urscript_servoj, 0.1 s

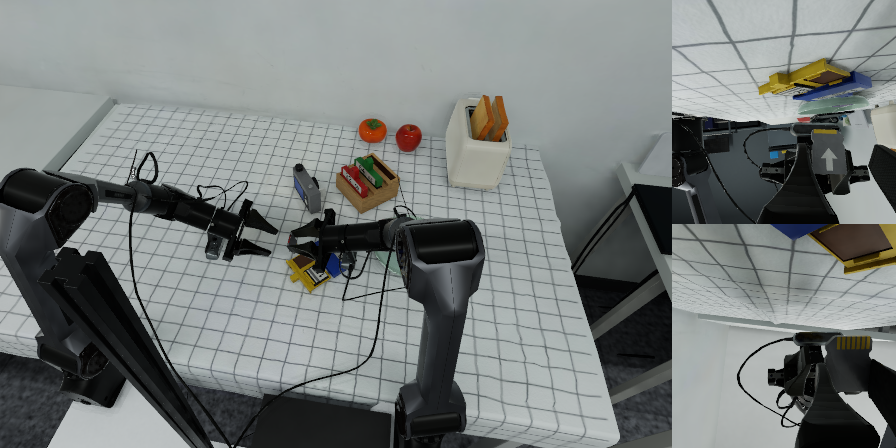R joints 15 112 -52 92 61 32, 305 -13 97, 5 93 -37, -99 0 -13, 31. L joints -10 108 -51 -83 60 -35, 302 49 88, 4 -88 -47, 99 -2 13, 47. Camera -158 -172 766, 61 9 -78, 16 -99 1
servoj([0.2598, 1.9466, -0.9150, 1.6106, 1.0714, 0.5529]) # right
rq_move(176) # right
servoj([-0.1796, 1.8870, -0.8932, -1.4409, 1.0456, -0.6043]) # left
rq_move(134) # left

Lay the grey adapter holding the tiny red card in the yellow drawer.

servoj([0.2602, 1.9431, -0.9158, 1.6115, 1.0711, 0.5573]) # right
rq_move(255) # right
servoj([-0.1779, 1.9348, -0.9168, -1.4893, 1.1040, -0.5723]) # left
rq_move(133) # left
